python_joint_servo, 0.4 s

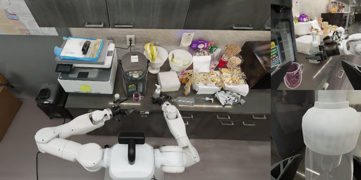R joints -78 -55 73 -95 33 22 8, 596 -176 47, 87 39 -29, 41 -91 1, 69. L joints 4 -15 20 -129 -73 -8 0, 405 35 178, 55 -82 -17, -83 -55 0, 86. Camera -174 -25 1209, 57 2 -82, 2 -100 -1
right.servo_j([-1.360, -0.966, 1.271, -1.657, 0.577, 0.386, 0.140])
right.gripper.move(0.069)
left.servo_j([0.067, -0.253, 0.351, -2.251, -1.267, -0.144, 0.005])
left.gripper.move(0.086)

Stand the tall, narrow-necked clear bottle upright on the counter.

right.servo_j([-1.614, -0.854, 1.409, -1.850, 0.638, 0.348, 0.132])
left.gripper.move(0.087)
